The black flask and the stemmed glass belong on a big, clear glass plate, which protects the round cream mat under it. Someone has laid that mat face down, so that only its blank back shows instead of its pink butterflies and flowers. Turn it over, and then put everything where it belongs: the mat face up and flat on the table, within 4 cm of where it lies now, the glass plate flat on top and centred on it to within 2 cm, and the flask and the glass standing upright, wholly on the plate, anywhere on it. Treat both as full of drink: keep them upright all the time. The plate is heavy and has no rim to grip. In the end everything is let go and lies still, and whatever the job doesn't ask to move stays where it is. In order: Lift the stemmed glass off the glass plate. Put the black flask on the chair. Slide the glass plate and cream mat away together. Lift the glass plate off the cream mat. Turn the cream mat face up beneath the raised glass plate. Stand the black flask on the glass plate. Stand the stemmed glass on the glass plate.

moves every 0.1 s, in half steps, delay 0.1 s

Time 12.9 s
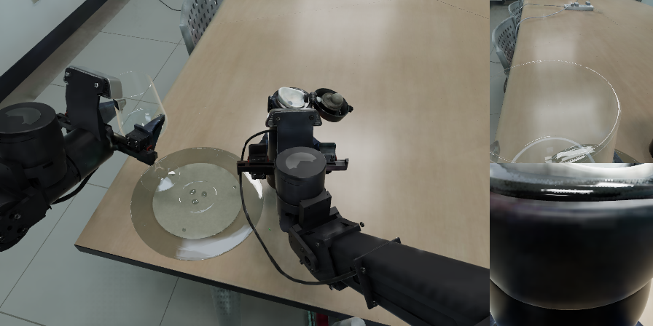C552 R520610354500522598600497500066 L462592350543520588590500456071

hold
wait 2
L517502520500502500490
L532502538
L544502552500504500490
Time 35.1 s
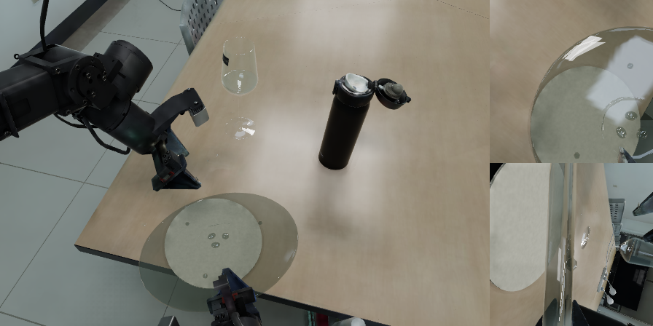C552 R494625297479536591482407533008 L479616339558581503535478409087

R497460508512508514494
R501472508508506511494
R501486504505504505494
R498496502
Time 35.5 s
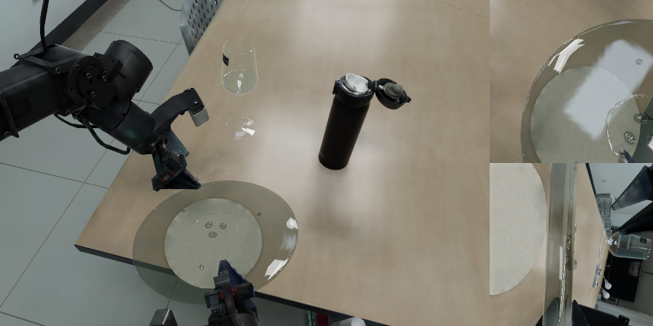C552 R494620298480530593489405528008 L479616339558581503535478409087

hold
hold
hold
hold
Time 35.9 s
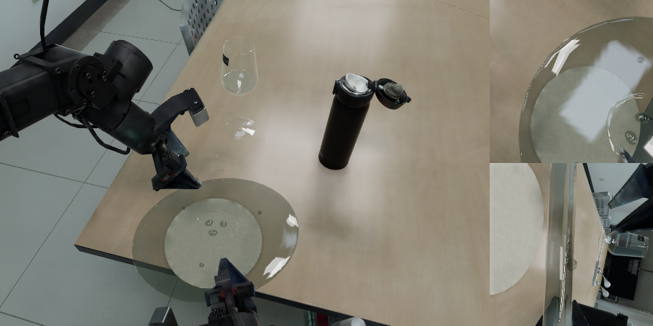C552 R494619299480529594490404528008 L479616339558581503535478409087

hold
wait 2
R523496495496500501494
R549494489
R568496482492500497494
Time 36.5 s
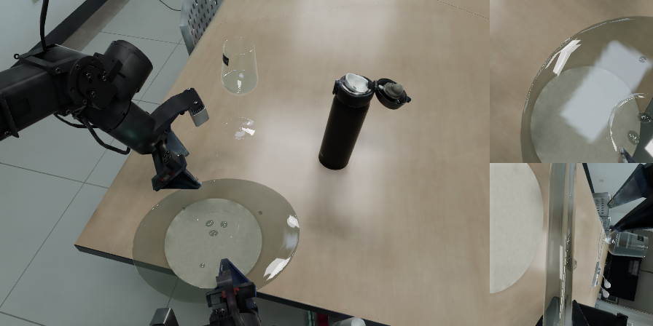C552 R495618298479529593491404528008 L479616339558581503535478409087

R578502480489502494494
R556508484489500494494
R552510482489498496494 L510514499501512494500
R560508479490496497494 L520528497503524490500
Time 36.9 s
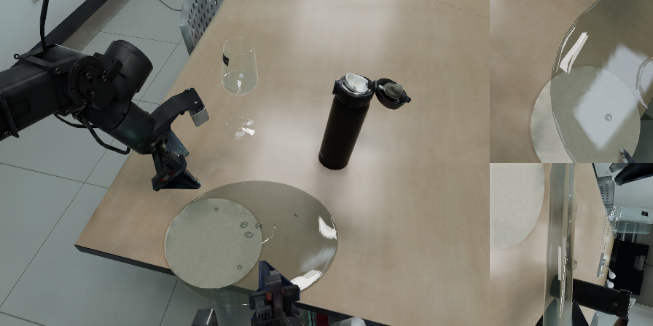C552 R510616295483533593491406532008 L480616338559580502533478408087

R548508483492496497494 L518530497503522490500
R554508484491498495494 L518536495503524490500
R562506481489498494494 L522536497504528487500
R548508483489498494494 L518532497503524490500
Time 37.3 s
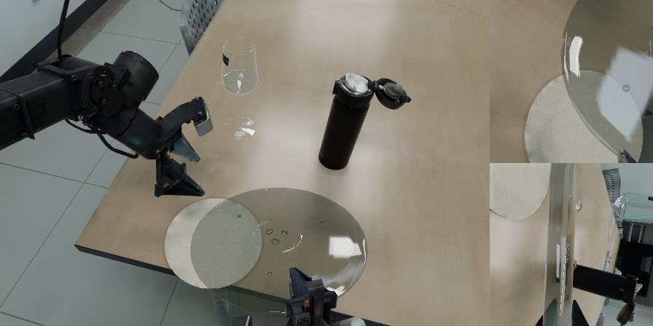C552 R521614292482536592492407535008 L484622338565576493516478404087

R550510483489498494494 L520532497503524490500
R560510479487496496494 L524530499504528487500
R546508481489494496494 L518530495503524490500
R548508483491496493494 L517532491501526490500
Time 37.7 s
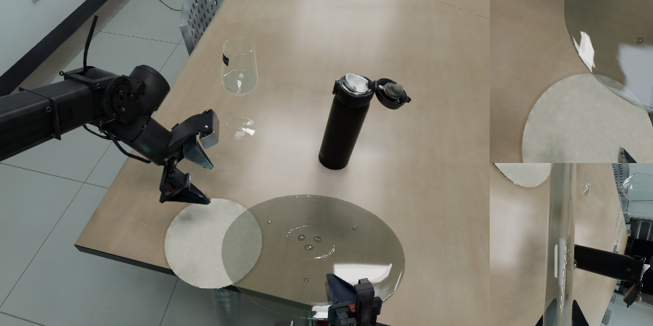C552 R533613290486540591492408539008 L487627338568572485500479402087

R554508480489494496494 L521532493502530488500
R540506482490492497494 L517530491501524490500
R542506482490492497494 L515542490501522490500
R542500480490490499494 L519546493500522488500
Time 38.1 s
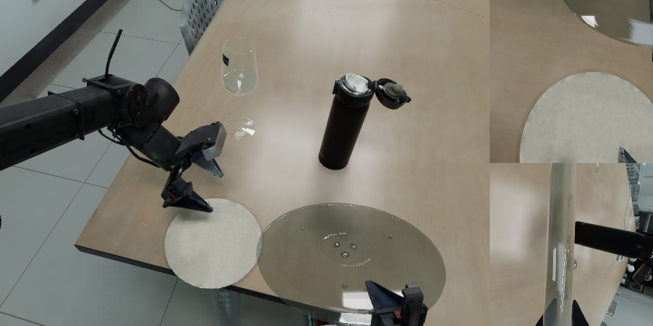C552 R544614288488545588491411545008 L489633338570567476484482403087

R530492483492490501494 L517546493499520492500
R519502489496490501494 L509544493499512496500
R509514491496488503494 L503538493499506496500
R499518490496484503494 L501538496
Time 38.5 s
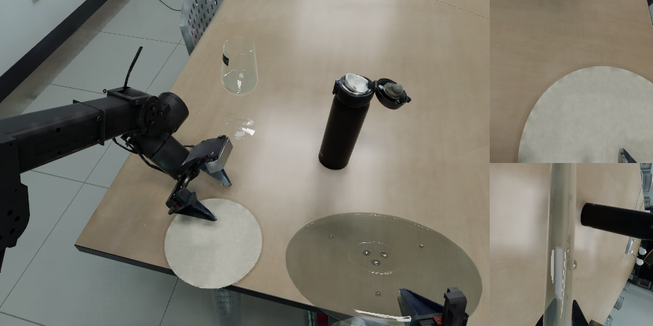C552 R553613286491548587491412547008 L491640337570565470475483405087

R493520491496486503494 L501534494
R485520494497486505494 L501524496
R482518499499486506494 L501516496
R478518499501486506494 L501512494
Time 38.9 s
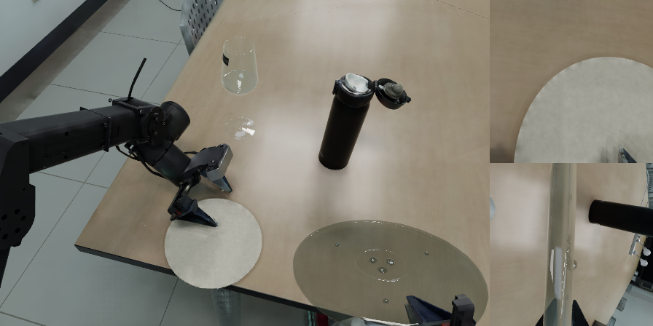C552 R556617285491550586490413549008 L491644337570565470474484405087

R478512501503488506494 L501512494
R478508503503488506494 L501512494
R480508503503490506494 L501512494
R480506501503490506494 L501512494
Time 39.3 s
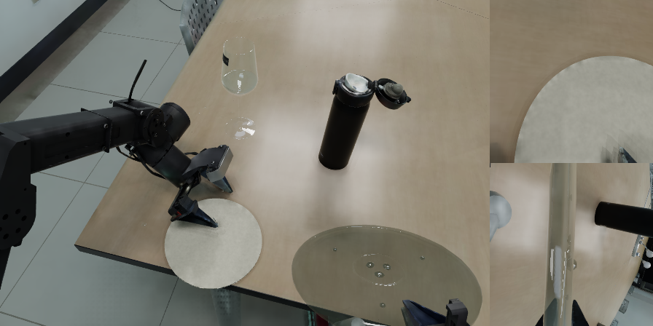C552 R556620285490550586490413549008 L492645337571564470474484405087

R480504499501490504494 L501512494
R482502499499490504494 L499512494
R482502499499490506494 L499512494
R482502499499490506494 L499512494
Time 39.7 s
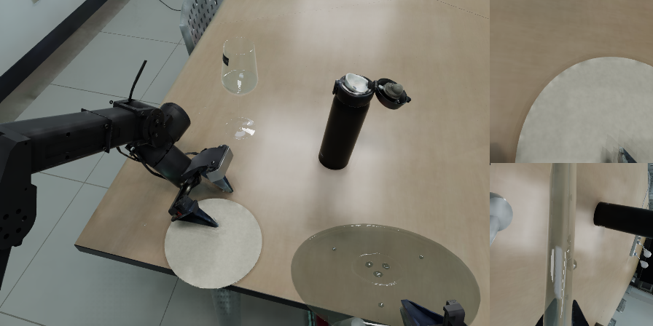C552 R555620285491549587490413548008 L492645337571564470474484405087

R480502499499488506494 L497510494
R484502498501490506494 L497510494
R488500500501494504494 L497510496
R494502501 L495510497
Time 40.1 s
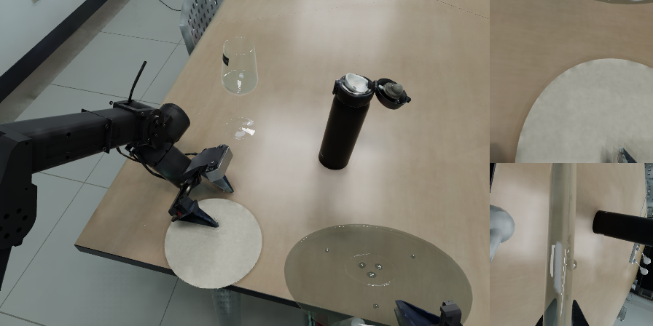C552 R553620284485549586490413548008 L492645337572563470474484405087

L495510497
L496508499
L498508498
L498508498
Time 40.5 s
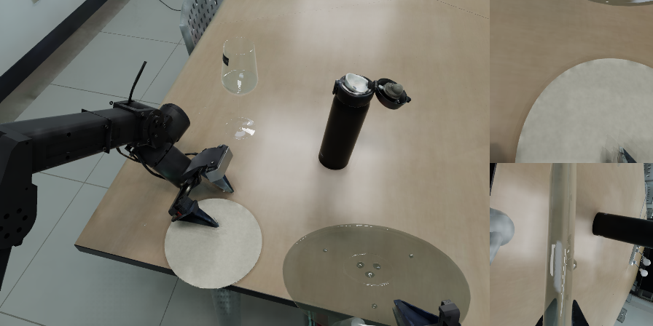C552 R553620285485549586490413548008 L492645337572563470474485405087

L498506498
L498506498
L498506498
L498506498
L498506498
L498506498
L498506498
L498506498
L492506487
L484506476
L480506462497500507500
L479506457497498507500
L481504456497498507500
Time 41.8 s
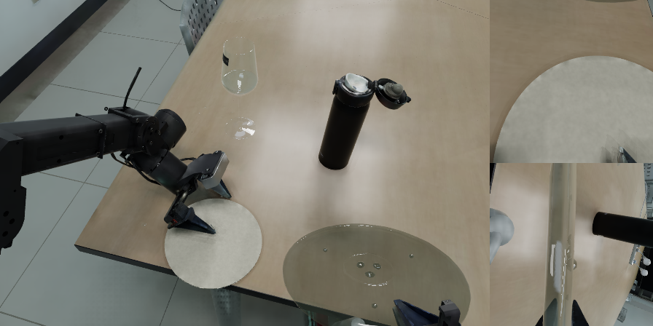C552 R553620285486549586490413548008 L491645333573562470473486405087

L483504456497498507500
L483504454497498507500
L483504456497498507500
L488504471497500507500
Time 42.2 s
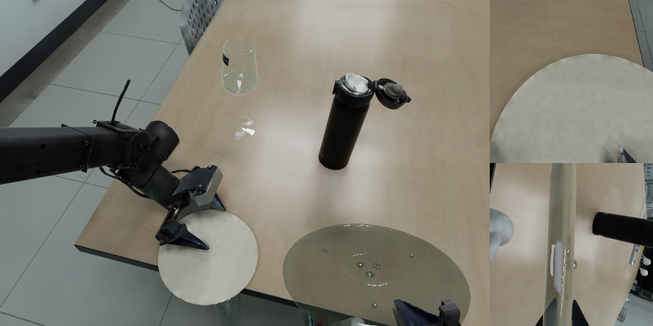C552 R553620285486549586490413548008 L488645325573562471473486405087

L492502485497500507500
L497494505497500507500
L500486516497498505500
L501454518
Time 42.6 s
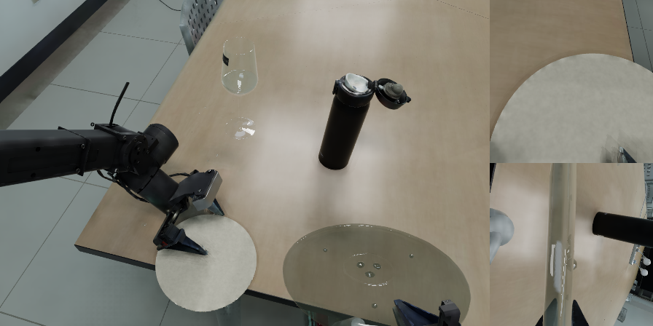C552 R553620285486549586490413548008 L488645324571564469473484405087

L501424518
L499414496514496498500
L496418474526494496500
L494448462536492497493
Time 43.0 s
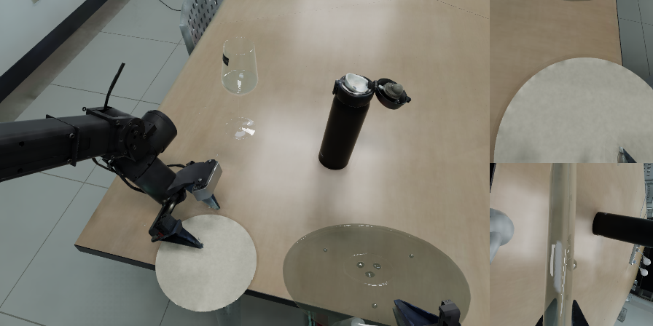C552 R553620285486549586490413548008 L485636321566570474477486404087

L496470458542490498493
L494480462546488497492
L497476466548490495495
L497476468546490495494
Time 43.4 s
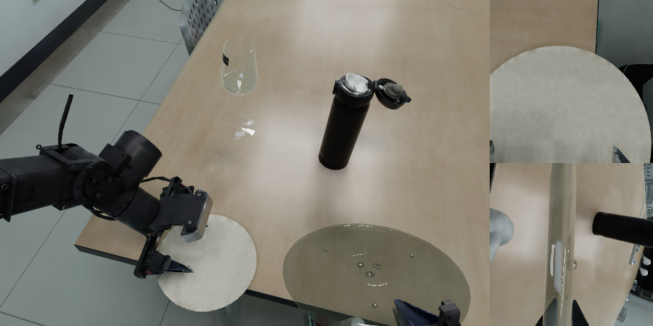C552 R553620285486549586490413548008 L481636310562578495482509402077

L497476466546490495500
L500476470546490495493
L502474473546490497495
L503474479544490498494
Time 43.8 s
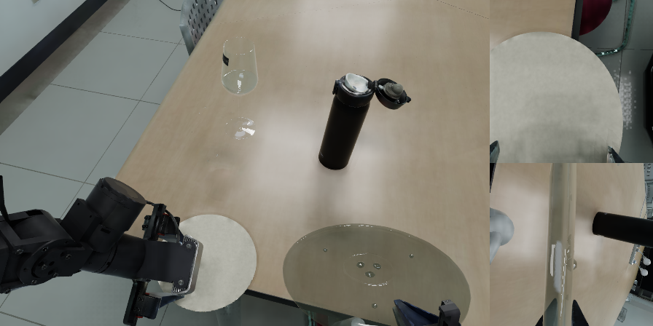C552 R553620285486549586490413548008 L478637300557580520485534407070

L503474481544488496495
L504474483544488496493
L506472487544490496495
L507472491544490496494
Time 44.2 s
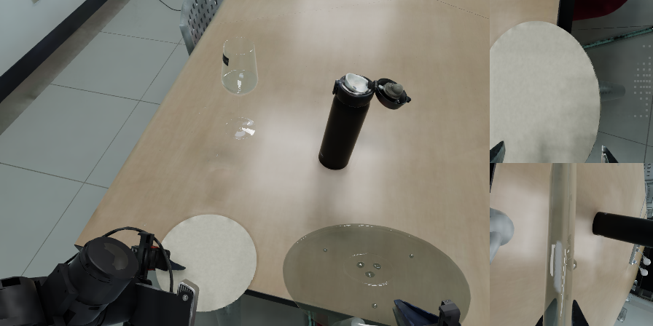C552 R553620285486549586490413548008 L475638295551574544486557419062

L509472493542490494500
L509472495542488494494
L509470495542488494495
L509472495542488494493
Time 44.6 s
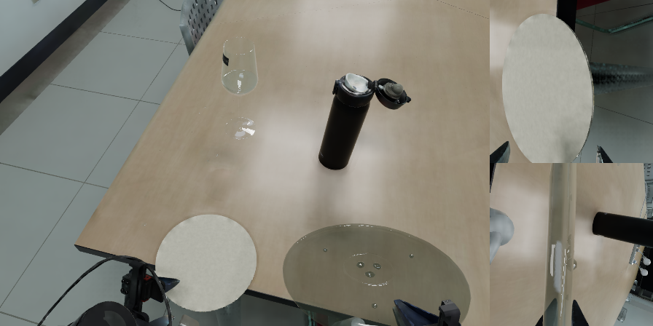C552 R553620285486549586490413548008 L474638292545564562486574434057

L509474495540488494495
L509474495538490494494
L509474495535490493495
L510476499525492492500
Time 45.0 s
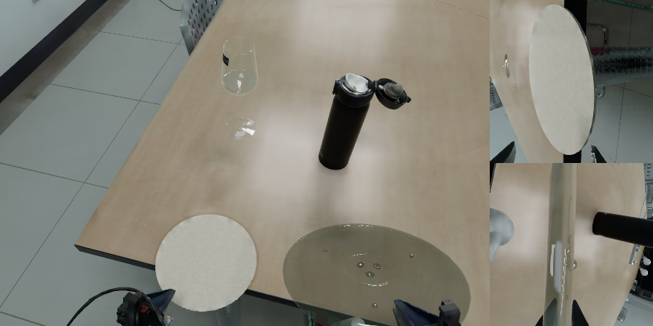C552 R553620285486549586490413548008 L473637290539548579485588454049

L510476497525492492495
L509478491529492494500
L509480493523494493500
L510480501511498490500
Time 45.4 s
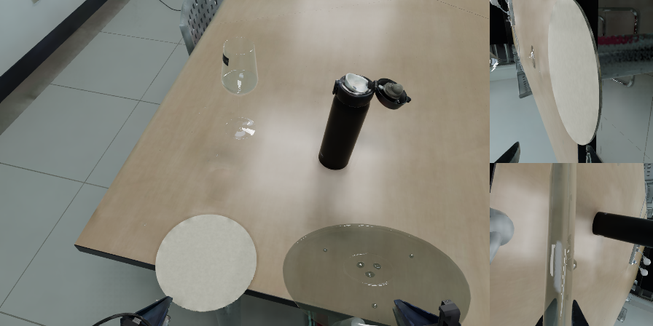C552 R553620285486549586490413548008 L473636288534533588483594471044

L512482502503500490500
L512486500499500490500
L512488500499500490500
L512488500499500490500
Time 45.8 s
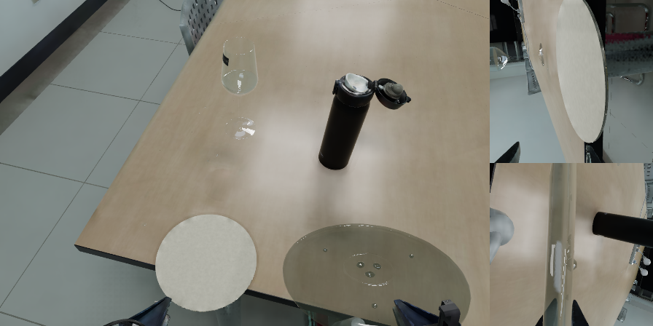C552 R553620285486549586490413548008 L473635288533530589484595474044

L510490501499500490500
L508494501499502494500
L506496499
L504500497
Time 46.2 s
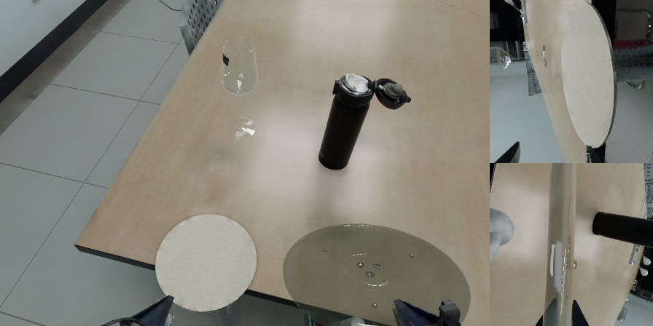C552 R553620285486549586490413548008 L474633288535529589488596474044

hold
hold
L500530500
L502558500
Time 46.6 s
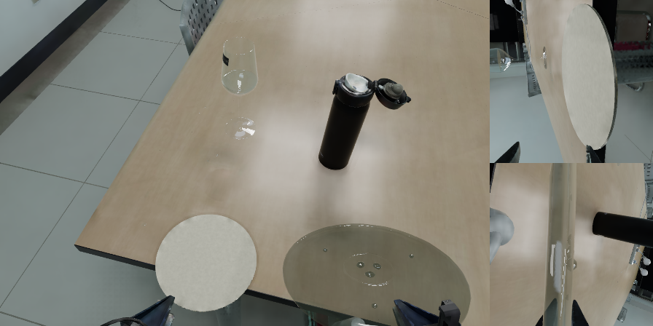C552 R553620285486549586490413548008 L474634288535529589488596474044

L511562519
L522548539
L528526551499500494500
L530512552501502494500
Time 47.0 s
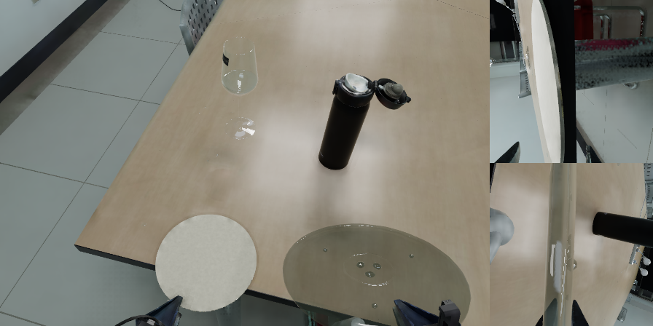C552 R553620285486549586490413548008 L476646293534530589486595473044

L521504535
L513498518
L507498505500502500460
L502500502500502500460
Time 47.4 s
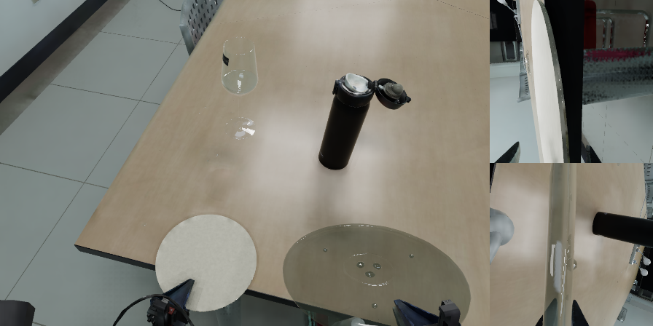C552 R553620285486549586490413548008 L479647299535529589488596473029

L500502500500502500470
L500500500500500500490
L498508498499502506492
L497512496497502507492
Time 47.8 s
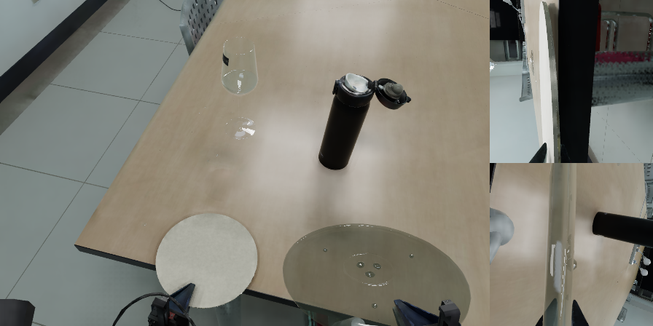C552 R553620285486549586490413548008 L480646299535527590491596474008

L497510496497502507492
L498496498497502507493
L498480500
L500466502
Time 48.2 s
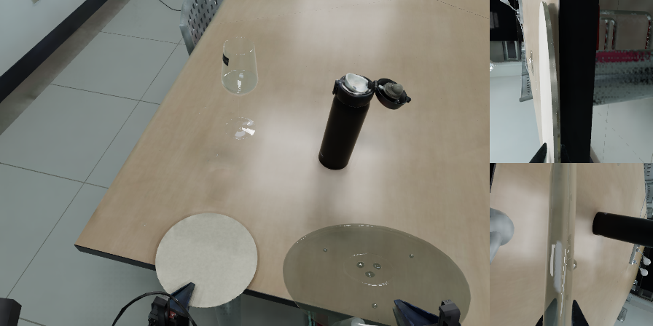C552 R553620285486549586490413548008 L479644300535529589489596474007

L501458504
L501444506500502502495
L503428508502500498495
L493420535498506498500
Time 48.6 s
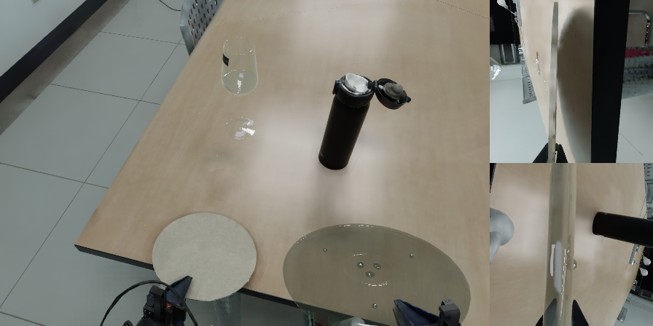C552 R553620285486549586490413548008 L479636300535531588486595472004

L479422564494512503500
L473420581494516501500
L478422582494520501497
L478422582494522501497
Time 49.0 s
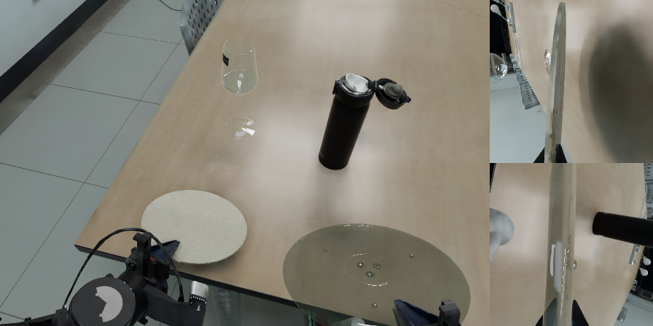C552 R553620285486549586490413548008 L473624314541540582480592465003

L478420582494524501497
L482426573496522501497
L489432562500520500497
L499450536504512497497
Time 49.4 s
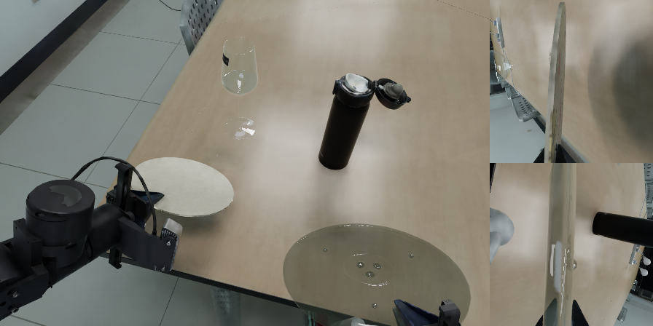C552 R553620285486549586490413548008 L468616327548548574474588460003

L506464515508506497497
L507472509510502497497
L508468511511500494497
L508464513511500492497
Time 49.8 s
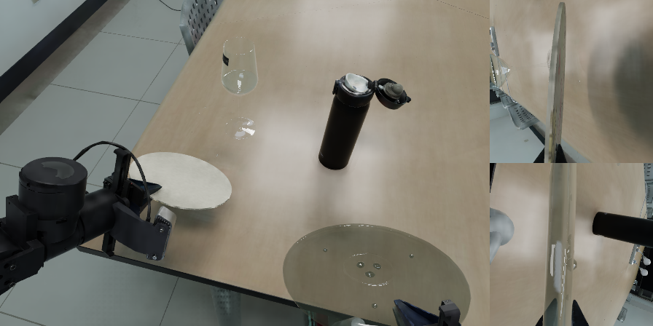C552 R553620285486549586490413548008 L467615329550551571471586459003

L508464513511500492497
L507470509511500494497
L505480505508500497497
L501488504
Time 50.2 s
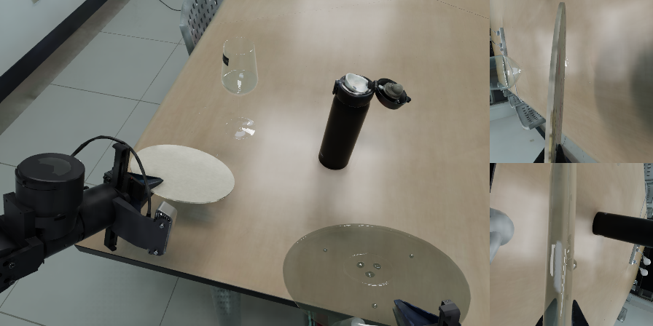C552 R553620285486549586490413548008 L468612330551547572473588462003

L498494502
L498496502
hold
hold
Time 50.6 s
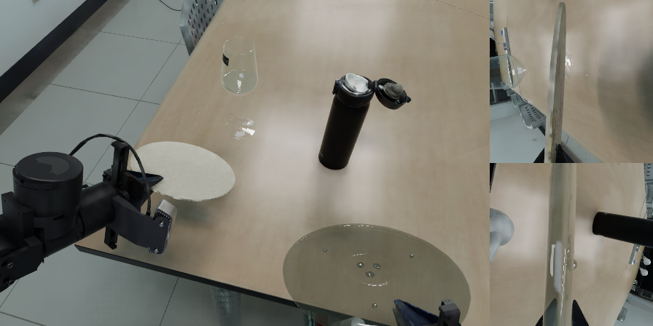C552 R553620285486549586490413548008 L468611330551546573473589463003

hold
L500500500482484472497
L500500500462468447497
L500500500446454423497
L500502500437448412497
L500502500432444407497
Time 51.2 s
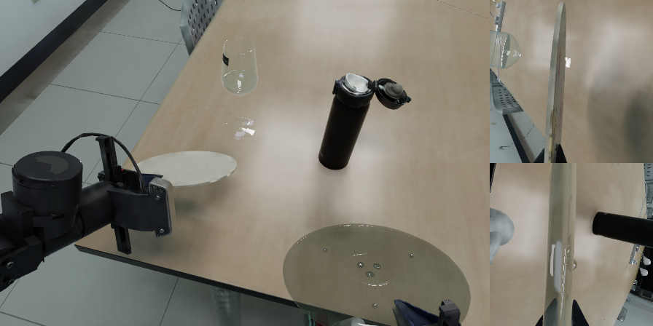C552 R553620285486549586490413548008 L468610330551545573520577439003

L500502498432444405497
L500506498429444403497
L500508498429444403497
L501506496429444403497
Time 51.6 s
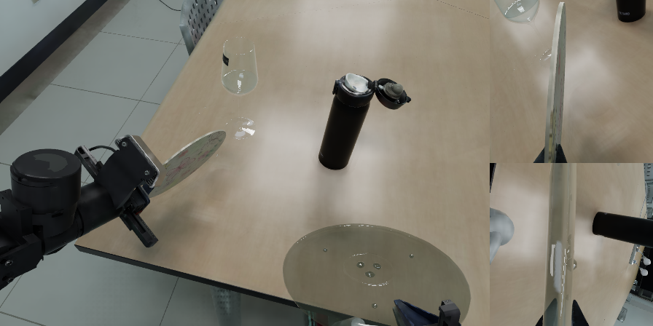C552 R553620285486549586490413548008 L468610331551545574570529434003

L501506496429444403497
L499506496429444403497
L500508498429444403497
L500508498429444403497
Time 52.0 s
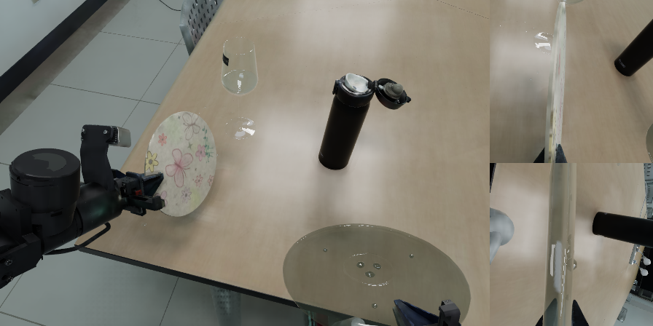C552 R553620285486549586490413548008 L468609331551545573585458467003

L499508496429444403497
L499508496430444405497
L499508496432444407497
L505532503457464440497
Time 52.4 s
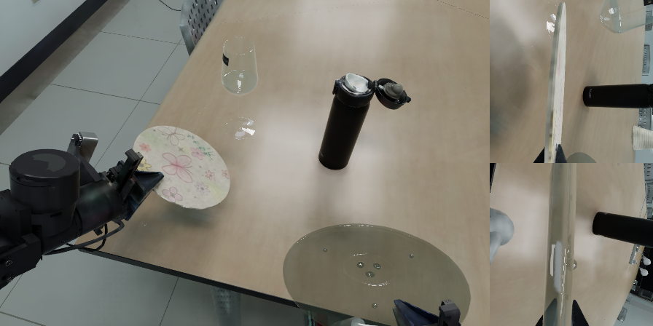C552 R553620285486549586490413548008 L468609331551546573539412528003

L508558511480484475497
L511576517493496493497
L511574521
L511556517
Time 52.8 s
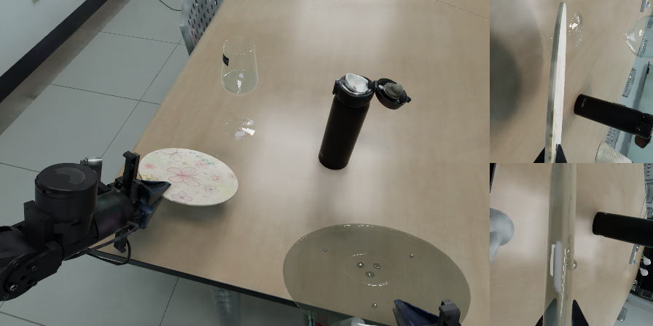C552 R553620285486549586490413548008 L470620333551547572527412538003

L507546509
L505546505
L500546498491500505514
L497536492483500511513
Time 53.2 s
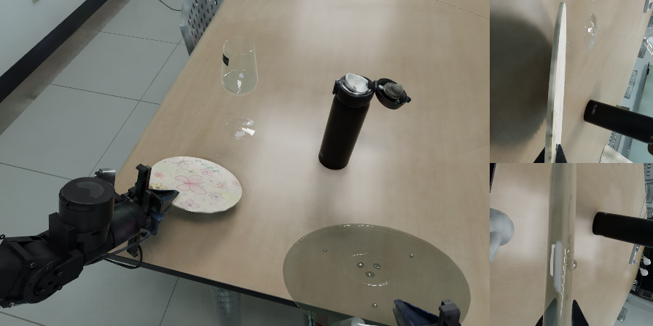C552 R553620285486549586490413548008 L471630335551547572527412539005

L495536491478500515520
L492548487474500518512
L490552485472500518517
L490552487472500518512
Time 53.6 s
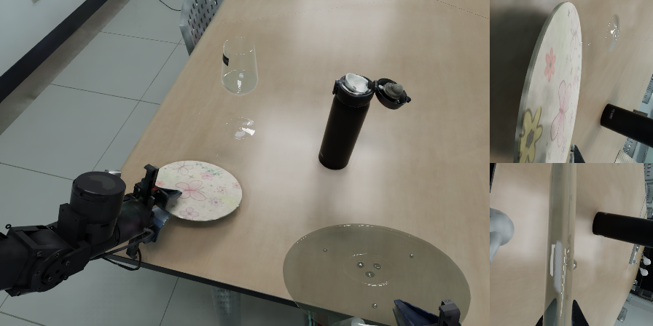C552 R553620285486549586490413548008 L471634335547557567533418547027

L492548489472500518515
L495544491472500518510
L485534478480500513506
L474524463489500508500
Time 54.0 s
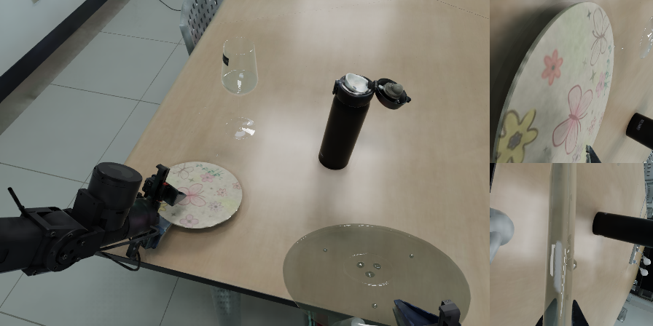C552 R553620285486549586490413548008 L471639334542569559540428556044

L472518458493500505500
L472514460494500503500
L470502458494500503500
L467490454494500503500
